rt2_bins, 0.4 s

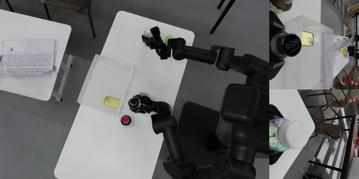R 571 -421 127, 63 -59 -51, -68 -73 0, 54. L 514 24 96, 85 3 -52, 4 -100 -1, 66. Camera 410 282 1540, 8 -23 -97, -94 -33 0

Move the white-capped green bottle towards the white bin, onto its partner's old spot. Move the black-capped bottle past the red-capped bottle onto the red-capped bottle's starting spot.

0 128 129 129 128 127 129 223 128 128 130 128 127 128 195
